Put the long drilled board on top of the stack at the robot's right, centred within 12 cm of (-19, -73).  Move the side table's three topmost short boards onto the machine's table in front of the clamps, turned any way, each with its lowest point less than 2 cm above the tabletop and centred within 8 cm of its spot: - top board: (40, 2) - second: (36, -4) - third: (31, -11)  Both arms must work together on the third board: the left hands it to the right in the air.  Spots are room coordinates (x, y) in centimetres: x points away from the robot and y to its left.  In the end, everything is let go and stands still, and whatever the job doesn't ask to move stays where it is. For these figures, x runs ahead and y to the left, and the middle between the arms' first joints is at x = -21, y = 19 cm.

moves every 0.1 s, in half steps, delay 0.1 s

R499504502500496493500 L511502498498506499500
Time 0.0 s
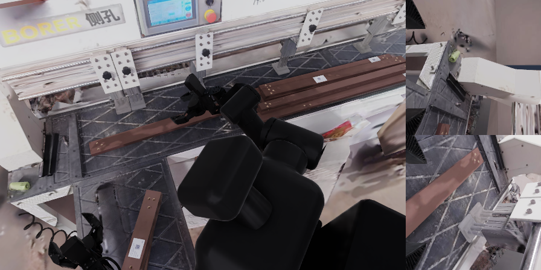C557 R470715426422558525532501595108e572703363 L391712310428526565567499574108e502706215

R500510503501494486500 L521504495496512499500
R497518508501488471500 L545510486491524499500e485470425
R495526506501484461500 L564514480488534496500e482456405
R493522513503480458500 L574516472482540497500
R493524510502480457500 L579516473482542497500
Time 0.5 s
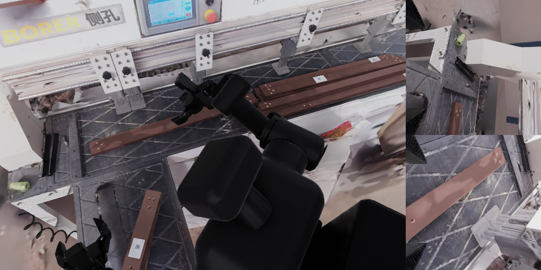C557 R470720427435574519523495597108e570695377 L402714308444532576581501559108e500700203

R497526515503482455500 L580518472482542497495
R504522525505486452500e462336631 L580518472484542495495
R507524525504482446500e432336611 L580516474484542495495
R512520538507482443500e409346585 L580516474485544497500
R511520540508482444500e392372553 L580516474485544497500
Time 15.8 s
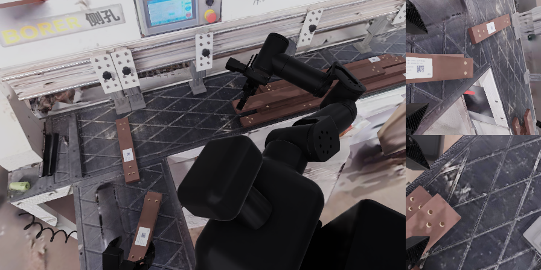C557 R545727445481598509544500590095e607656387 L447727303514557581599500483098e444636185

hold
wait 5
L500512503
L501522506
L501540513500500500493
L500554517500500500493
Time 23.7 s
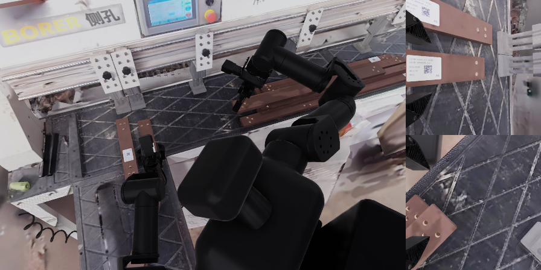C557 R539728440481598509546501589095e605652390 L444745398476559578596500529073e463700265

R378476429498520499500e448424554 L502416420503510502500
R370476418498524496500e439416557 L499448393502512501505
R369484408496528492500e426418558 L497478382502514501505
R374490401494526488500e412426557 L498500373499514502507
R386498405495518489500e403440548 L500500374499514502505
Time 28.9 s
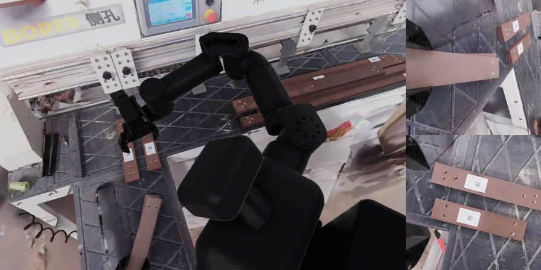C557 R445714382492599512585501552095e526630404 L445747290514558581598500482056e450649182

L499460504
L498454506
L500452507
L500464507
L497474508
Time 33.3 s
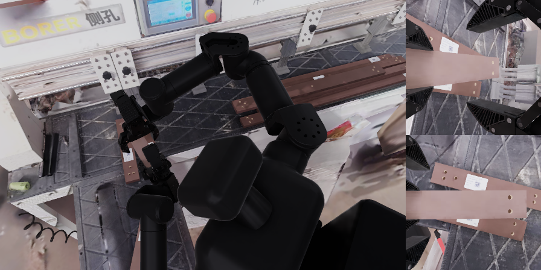C557 R445714382492599512585501552095e526631404 L448726374457558570585500552056e470707252

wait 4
R499510502
R497520500
R496542505498502499495
R495558506500502497495
R499558509501500498492e494548498
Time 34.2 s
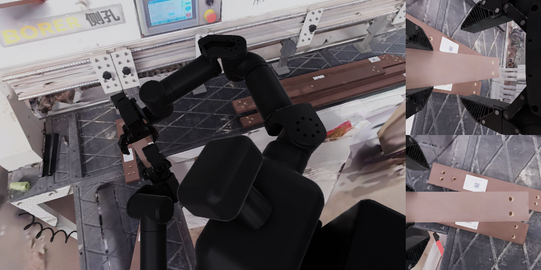C557 R444719382491599512586501552094e525633404 L448726374457558570586501552056e470707252

R499550504501500498494e498548499
R502540501497502498494
R499530502
R496514502500500500460
R499506502500500500460
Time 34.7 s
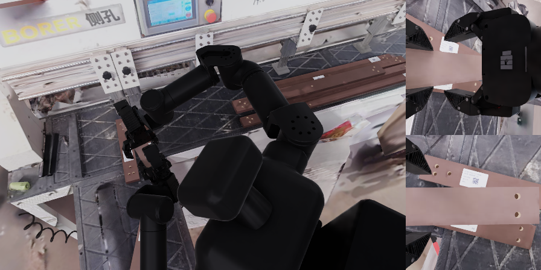C557 R443729383492599512586501552082e524640403 L448726374458558570586501552056e470707252

R500502503500500500460
R500502503500500500478
R502500501500500500482
R502500501500500500482
R500502503500500500482
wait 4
L500500500500500500531
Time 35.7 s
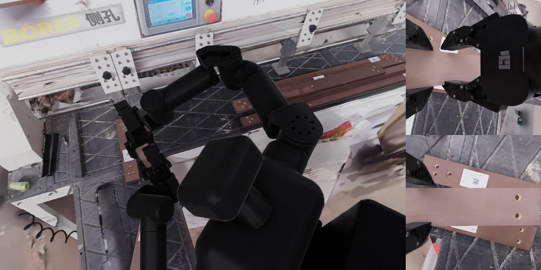C557 R443729383492599511585501552056e524640403 L448727374458558570586501552056e470707252

L500500500500500500531
L500500500500500500526
R498496499 L500502500500500500510
R498496499
R498496499
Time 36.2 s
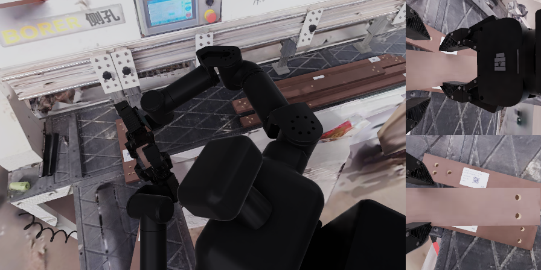C557 R444730383493599511585501552056e524640403 L448726375457558570586501552085e470707252

R498496499
R498496499
R497496500 L505494494
L509486487
L514466468
L514452453e488498476
L486454431503500500506e469494448
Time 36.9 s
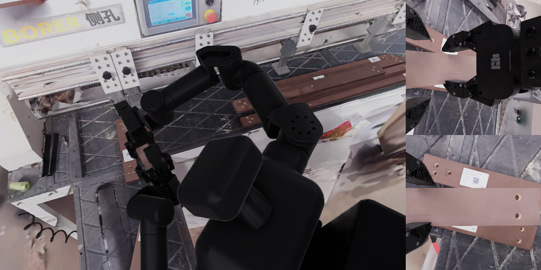C557 R444730383492599511585501552056e524640403 L451722370458558570586501551085e470707249

L457464412502500501506
R503502510500502500490 L437476400499498502510
R507504517500504500490e512516504 L433482402499498502508
R517508542500508500490e525518510 L428486401499498502510
R525516558500512500490 L430486402500498500507
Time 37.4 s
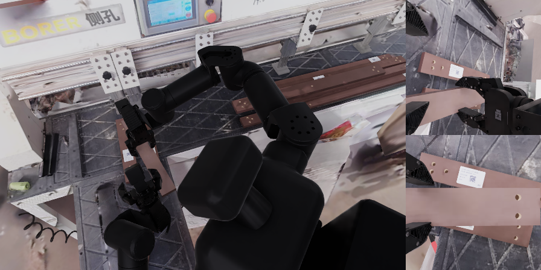C557 R444729386492599512586501551056e526641404 L440714349458558570586500551096e463703231

R534520586501518498490 L436488414500498500509
R538522601500520500490 L445490426499498502506
R544528613500522500490 L463494449499498502505
R547530613500520497490e542524511 L477496466
R544542609500516497490e531532505 L492500484
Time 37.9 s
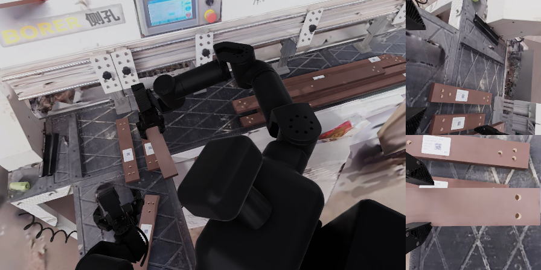C557 R452733409494599513593501537056e535643407 L427712331457558570586501552106e458694211

R542554602498514499490 L497500493
R537566581500508500490
R530570564
R520568530
R511562508
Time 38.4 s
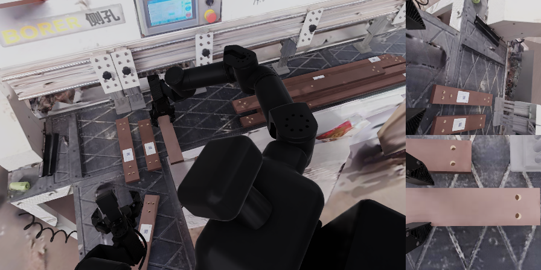C557 R459747430494599514595502530056e538649407 L426712330458558570586501552107e458693209

R503544492e488530489
R505532496e493524493
R502516497498500499518
R502508497498498499518
R501504498500500500515
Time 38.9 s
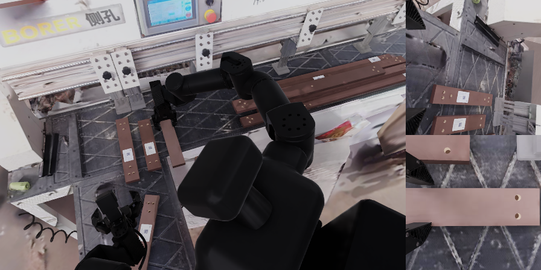C557 R460754430495599513595501531066e536654405 L426712330457558570586500552107e458693209

R501504498500500500507
R502504497
R502504497
R502504497
R502504497
R502504497
R502504497
R502504497
R503504500
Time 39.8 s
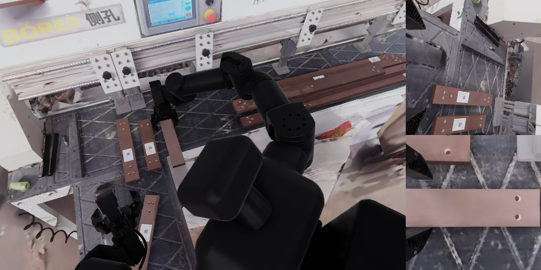C557 R460754430495599513595501531073e536653405 L426712330457558570586500552107e458693209

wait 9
R500490497
R501480496
R499454494
R497432493
R506412495500500503516
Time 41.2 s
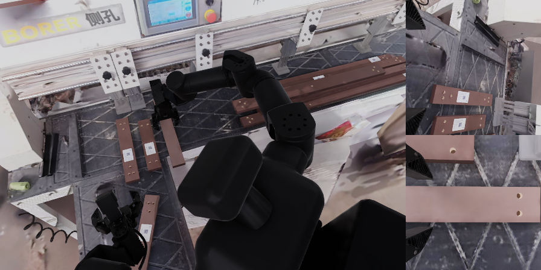C557 R462750429496599513595500531073e539652406 L426712330457558570586500552107e458693209

R517402493500500503516
R521410498500500503527
R521422498500500503519e546482509
R516446499500500503518e531492505
R508466496499500502510
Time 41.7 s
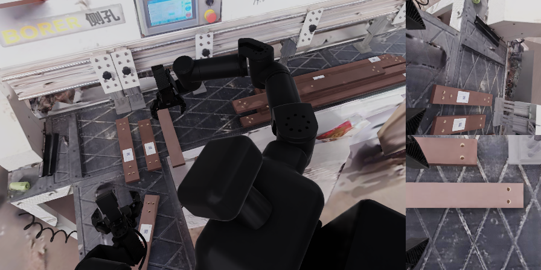C557 R467730429496599514595500530101e548645409 L426712330457558570586500552107e458693209

R505486496500500500505
R498492499
R496494499
R496494499
R496494499
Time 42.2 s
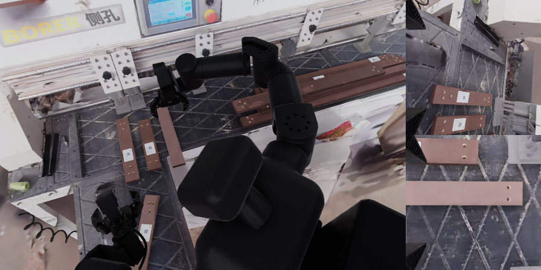C557 R468728428496599514595500531108e551644410 L426712330457558570586500552107e458693209

R496494499
R496494499
R497496500
hold
hold
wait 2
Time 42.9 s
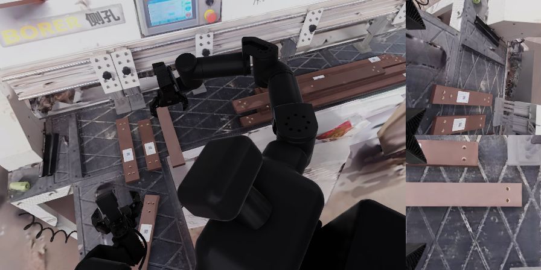C557 R468727428495599514595500531108e551644410 L426712330457558570586500552107e458693209

hold
hold
hold
hold
hold
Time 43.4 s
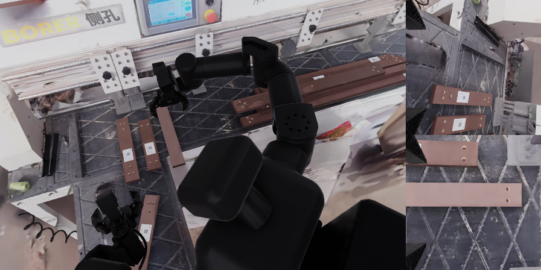C557 R468727428495599514595501531108e551644410 L426712330457558570586500552107e458693209

hold
hold
hold
hold
hold
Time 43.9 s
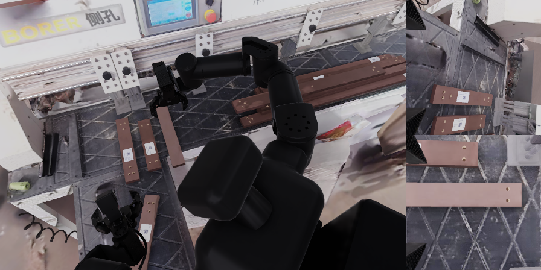C557 R468727428495599514595500531108e551644410 L426712330457558570586500552107e458693209

done
